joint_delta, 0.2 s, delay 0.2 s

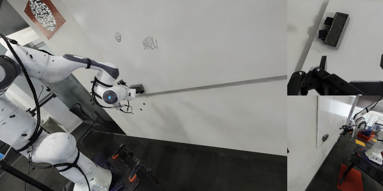R joints 34 -3 -23 -149 121 137 -70, 514 205 451, 57 71 -41, 12 42 90, 84. Camera 192 -661 829, 36 81 -47, 66 -57 -48

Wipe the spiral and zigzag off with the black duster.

R484782537540776117404500
